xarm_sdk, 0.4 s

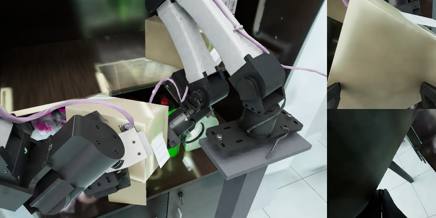R 140 -116 354, -5 87 -48, 80 -26 -55, 0. L 71 -31 469, 70 -57 -44, -63 -19 -75, 85. Camera -287 29 830, 72 -33 -61, -40 -92 3
right.set_servo_cartesian([139.6, -115.6, 353.7, -131.4, -43.0, 34.3])
right.set_gripper_position(0)
left.set_servo_cartesian([70.6, -30.6, 469.0, -120.2, -29.4, -113.2])
left.set_gripper_position(806)

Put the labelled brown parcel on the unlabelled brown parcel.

right.set_servo_cartesian([127.2, -114.0, 340.5, -132.8, -42.0, 38.1])
left.set_servo_cartesian([73.7, -33.8, 453.9, -120.5, -30.7, -108.2])
left.set_gripper_position(801)
